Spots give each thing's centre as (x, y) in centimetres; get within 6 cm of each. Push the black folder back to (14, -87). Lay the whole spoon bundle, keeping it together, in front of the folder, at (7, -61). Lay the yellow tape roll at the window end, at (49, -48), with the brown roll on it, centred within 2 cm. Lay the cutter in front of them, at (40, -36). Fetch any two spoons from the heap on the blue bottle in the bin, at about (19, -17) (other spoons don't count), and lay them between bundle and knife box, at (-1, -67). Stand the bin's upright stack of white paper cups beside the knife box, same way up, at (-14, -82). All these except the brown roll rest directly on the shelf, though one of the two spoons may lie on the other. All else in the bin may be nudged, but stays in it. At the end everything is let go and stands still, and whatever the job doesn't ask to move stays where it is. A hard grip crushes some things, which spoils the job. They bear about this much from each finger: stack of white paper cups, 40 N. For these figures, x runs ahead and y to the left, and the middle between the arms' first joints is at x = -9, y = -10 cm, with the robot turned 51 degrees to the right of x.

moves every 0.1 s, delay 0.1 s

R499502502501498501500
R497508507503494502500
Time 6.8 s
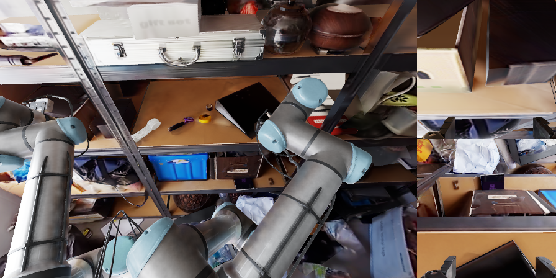C548 R558630377499589545400500499087 L362630374501588548600498500088

R495517514507487504500
R493524522511481506500
R492528529517475507500
R493529533522473507500
R495526534526473506500
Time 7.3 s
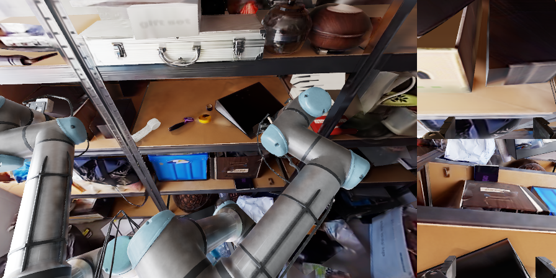C548 R556636381488585551401495484087 L362630374501588548600498500088

R498520532528476504500
R501514528527480502500
R503509521522486501500
R503505514515491500500
R503502508509495500500
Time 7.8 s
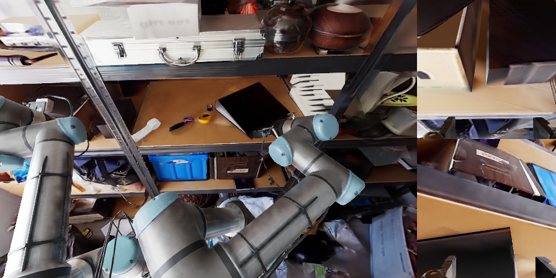C548 R555642391469567567409498459087 L362630374501588548600498500088

R502501504505497500500
R501500502
hold
hold
hold
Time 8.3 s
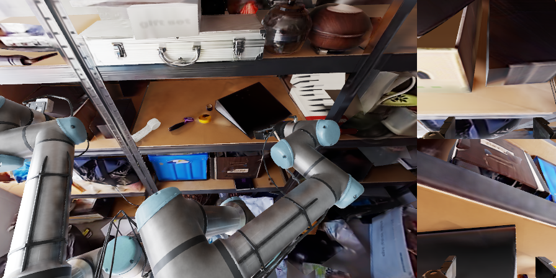C548 R555642392467564569410500457087 L362630374501588548600498500088

hold
hold
R499505501500501500481
R497510503500501500481
R496515505500500499461
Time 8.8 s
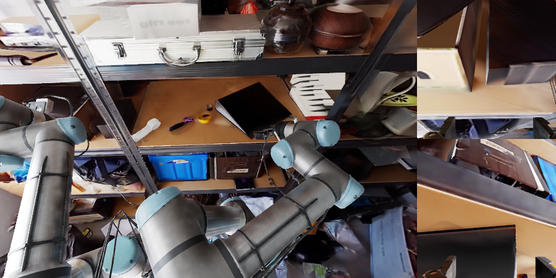C548 R555643392467564569410499457087 L362630374501588548600498500088

R494518506500500499461
R494520507500500499460
R494520507500500500461
R494520507500500500460
R493520508500500500462
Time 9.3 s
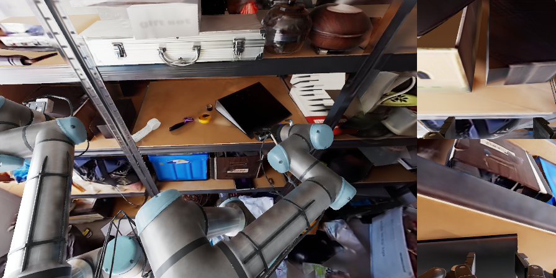C548 R553648394467564569410500457044 L362630374501588548600498500088

R492518510500500500460
R491515512500500500467
R490511515500500500476
R489507516499500500485
R488504518499500500493
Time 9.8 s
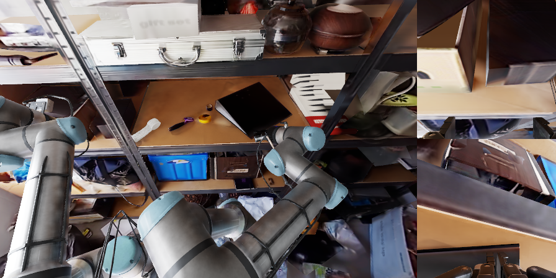C548 R551653396467564569410500457005 L362630374501588548600498500088

R487502519
R487501520
R487500520
R487500521500501500500
R490500516
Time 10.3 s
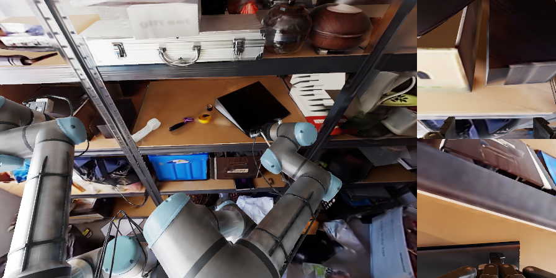C548 R547653403467564569410499457000 L362630374501588548600498500088

R490501516
R490501516
R489501518
R489501520500501499500
R488501521
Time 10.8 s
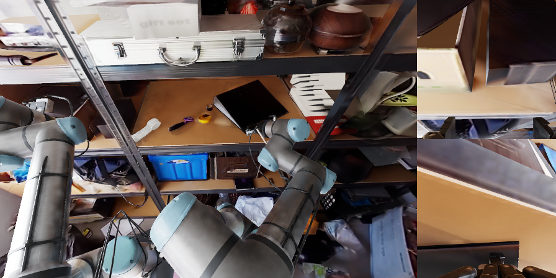C548 R544653407467564570409500458000 L362630374501588548600498500088

R488501521
R488501521500502500500
R488501521
R488501522
R488501522
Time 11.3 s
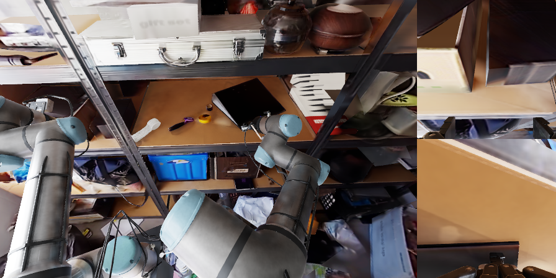C548 R540653414469564570409500459000 L362630374501588548600498500088

R487501522
R487501522
R487501522499501500500
R488501522
R488501522
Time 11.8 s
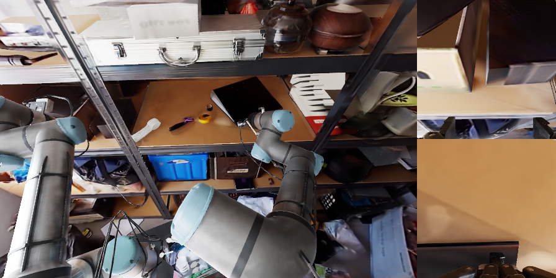C548 R536653420469564570408500460000 L362630374501588548600498500088

R488501522499502500500
R488501522
R488501522
R488501522
R489501522
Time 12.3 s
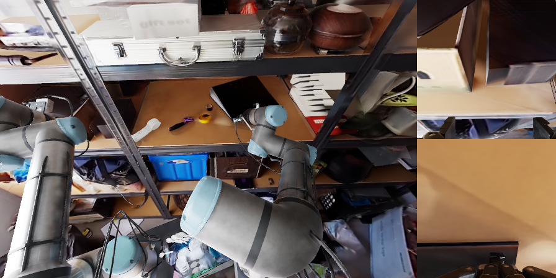C548 R532653426470564570408500461000 L362630374501588548600498500088

R489501522500501500500
R489501522
R489501522
R488501522500502500500
R488501522
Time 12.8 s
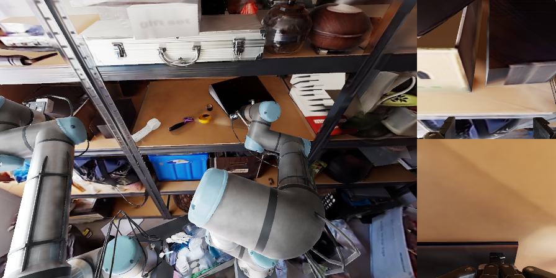C548 R529653433471564571408500462000 L362630374501588548600498500088

R489501522
R489501522
R489501523
R491501518
R495499509
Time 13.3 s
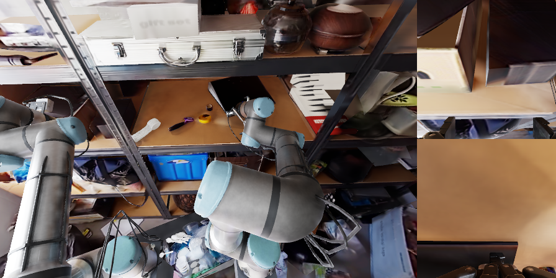C548 R526653439471564571407500463000 L362630374501588548600498500088

R499497500
R503494493500501500514
R504490490500501500505
R504486490500501500521
R503483491500500500521
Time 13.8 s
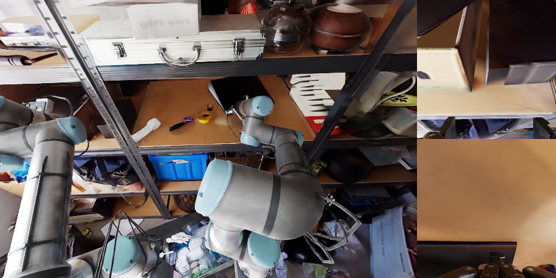C548 R525652439472564571407500463007 L362630374501588548600498500088

R502481493500500500530
R502479495500500500528
R501478496501500500540
R501478496501500500533
R501478496501500500540
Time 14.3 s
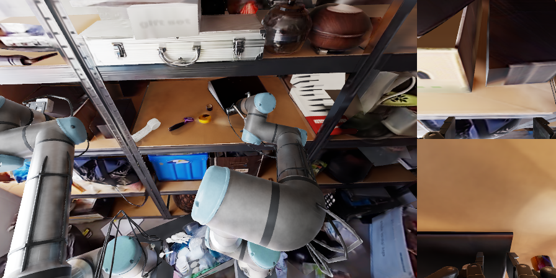C548 R526647437472565571407499463037 L362630374501588548600498500088

R500478497500500500534
R500477497500500500540
R500477497500500499534
R500482498500500499525
R500487498501500499517
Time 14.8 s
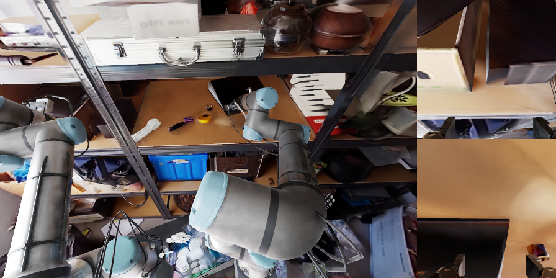C548 R526642436471565571407499463074 L362630374501588548600498500088

R501492499501500500509
R500495499
R500496500
R500497500
R500498500
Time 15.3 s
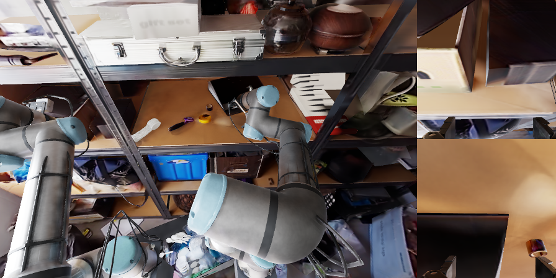C548 R526640436471564571407500463087 L362630374501588548600498500088

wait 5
R497500501499500501500
R490501503497501503500
R477502505493501508500
R461504508489501513500
R444505510484502518500
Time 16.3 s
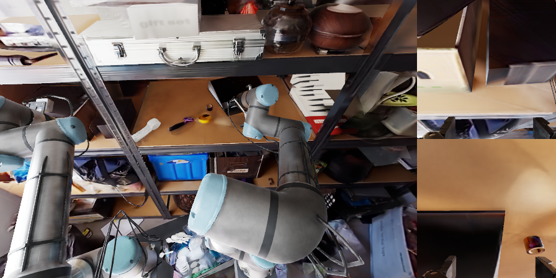C548 R523639437470565569407495464087 L362630374501588548600498500088

R427505511479502522500
R412506509474503524500
R398507506469505526500
R386508500464506526500
R377509492460507525500
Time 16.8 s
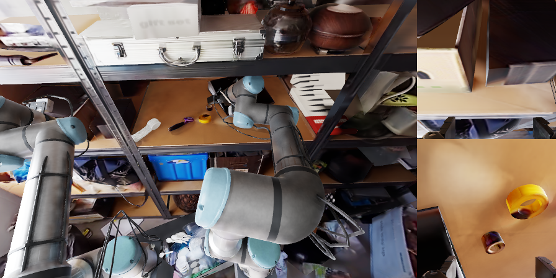C548 R502640439457571555410469471087 L362630374501588548600498500088

R370509484457508523500
R399508484466506517500
R397507477465507514500
R395507470463508511500
R388508461460509509500
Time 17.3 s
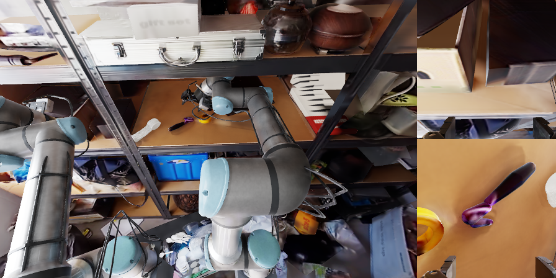C548 R468642434445578529418443495087 L362630374501588548600498500088

R384508453457510507500
R387508447457510504500
R395507444460510501500
R406506444463509499500
R420505448469507497500
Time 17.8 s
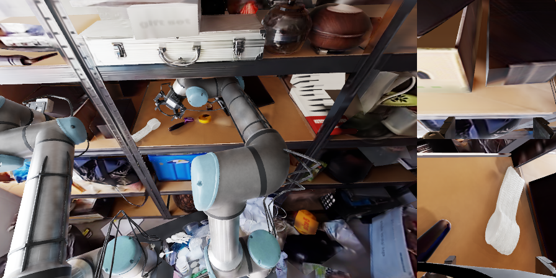C548 R432644417442581497422445531087 L362630374501588548600498500088

R436505456474506496500
R454504466481504497500
R471503478488503497500
R483503487493501498500
R491502493496501499500
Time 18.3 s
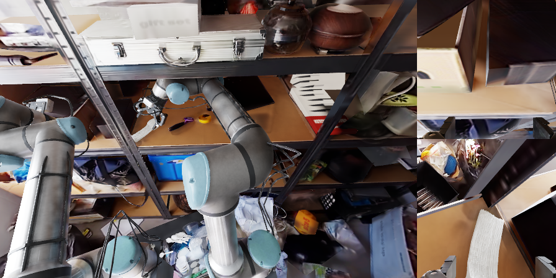C548 R418645406444581483422456545087 L362630374501588548600498500088

R496502496
R498502498
R499502498
R499502499
hold
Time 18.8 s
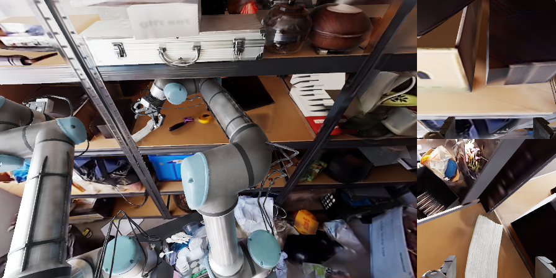C548 R416645405445581482422458547087 L362630374501588548600498500088

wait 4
R500505500497502495495
R500509500493504490495
R500513500489507485490
R499515500486508482490
R499517499485509480487
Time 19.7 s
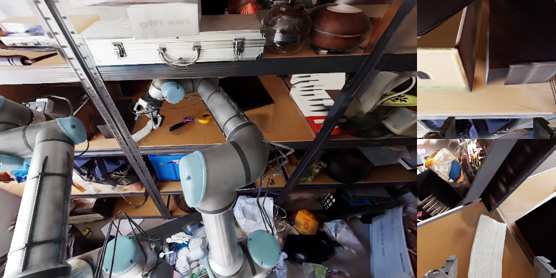C548 R416647405450584479421466551084 L362630374501588548600498500088

R499517499484509479490
R499517499485509480489
R500517499486508482491
R500516500490507486493
R500515500493505490500
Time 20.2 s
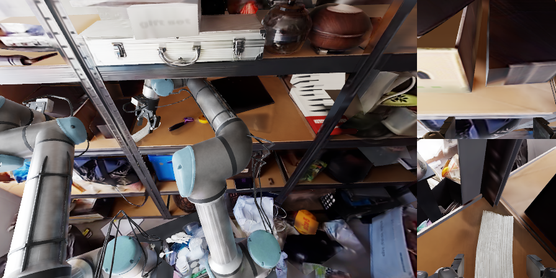C548 R416653404466589469422491561071 L362630374501588548600498500088

R500510500496503493460
R500506500498502496460
R500503500499501498460
R500501500499500499460
R500500501500500500460
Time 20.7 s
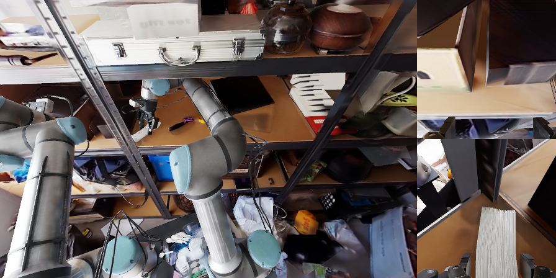C548 R416656404472590466423500564052 L362630374501588548600498500088

R500500501500500500460
R500500501500500500460
R500500501500500500460
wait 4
R501496499502500501490
R501491499503500503490
R502487499507500507490
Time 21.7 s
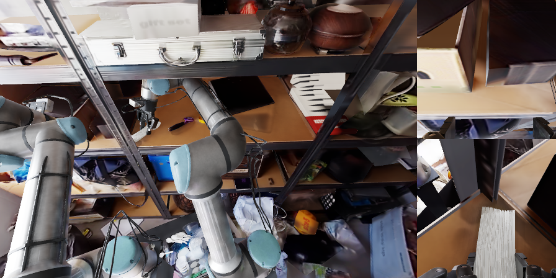C548 R416656404472590466423500564046 L362630374501588548600498500088

R503483499511500510490
R504481499515500514490
R505481498517501516490
R505481498518501518490
R506481497519501518490
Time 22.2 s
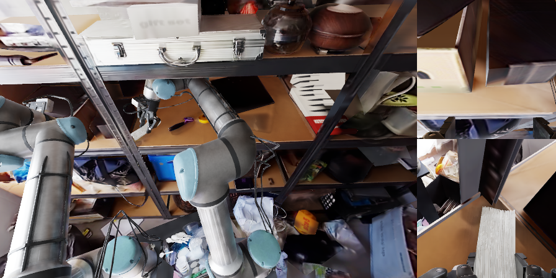C548 R417652404462589476424484563046 L362630374501588548600498500088

R506481497519500518490
R506481497520500518490
R504485498515500514490
R503489498511500510490
R502493498506500506490
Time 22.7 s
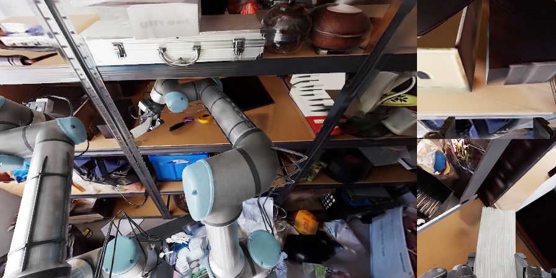C548 R418647404445583492430460559046 L362630374501588548600498500088

R501495499503500503490
R501497499
R500497499
R500498499
hold
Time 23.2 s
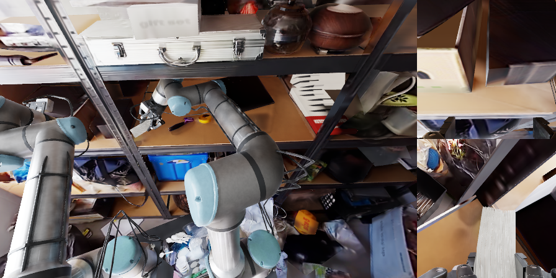C548 R419646404442581495432455557046 L362630374501588548600498500088

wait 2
R509500504500502500490
R533499512499506499490
R570499522498512497490
R611498529496518496490
R598499525496516496490
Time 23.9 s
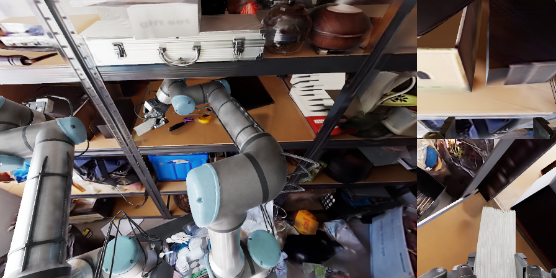C548 R426645407442582497434455560046 L362630374501588548600498500088

R625499523495521496490
R646501515494525495490
R621501509495521496490
R639503500494524496490
R602503496495518497490
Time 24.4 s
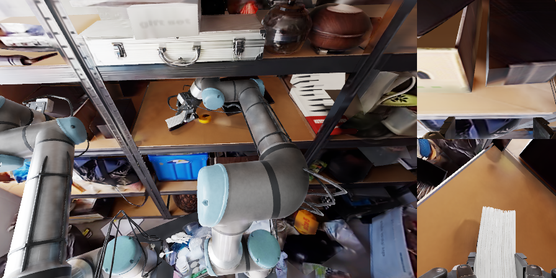C548 R463645415447584506447461576046 L362630374501588548600498500088

R616504487494521497490
R622505478493523498490
R625507470492525498490
R597506474494520499490
R582506472495518499490
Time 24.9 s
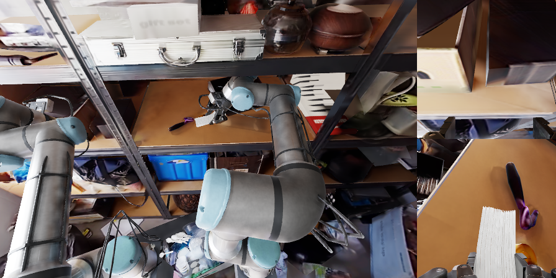C548 R503646412452587513467469589046 L362630374501588548600498500088

R559505477496513499490
R540504484497509500490
R524503490498505500490
R513502494
R506501497
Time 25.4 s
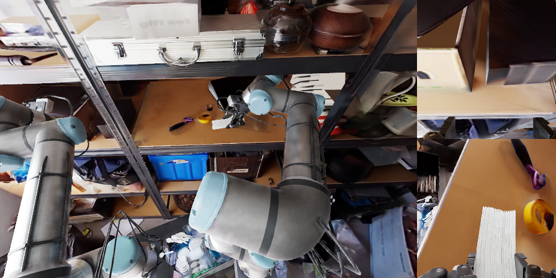C548 R517647407454587515477471593045 L362630374501588548600498500088

R503501498
hold
hold
hold
hold
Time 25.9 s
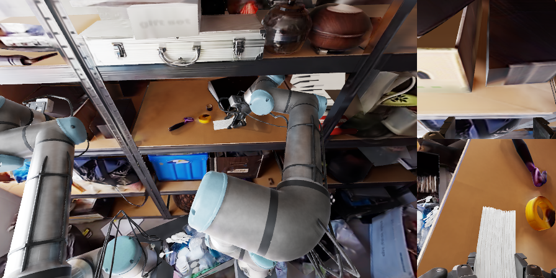C548 R518647407454587515478472593045 L362630374501588548600498500088

hold
R499505500494504500490
R499509500489508500490
R498514500483512500490
R498516500480514500490
R498517500480515500490
R499518500481514500490
R499514501485511500490
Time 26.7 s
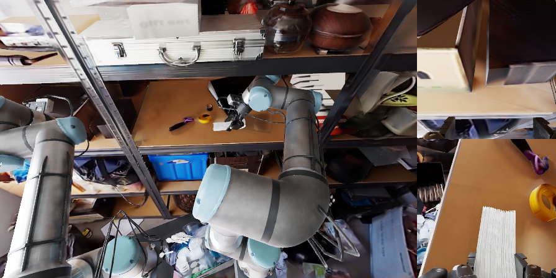C548 R518651406456589506489488599045 L362630374501588548600498500088

R499513501489508500490
R499512501492505500490
R499509501495503500490
R499506501497502500520
R500503501499501500520
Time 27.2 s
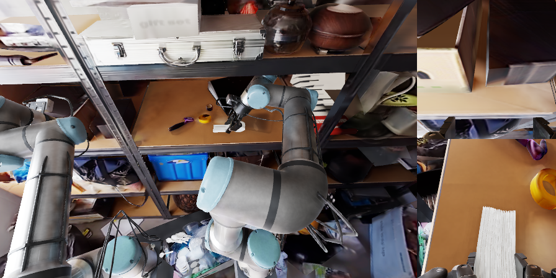C548 R518655406456590499497500600045 L362630374501588548600498500088

R500501501500500500520
R500501500500500500520
R500500500500500500520
R500500500500500500505
R500500500
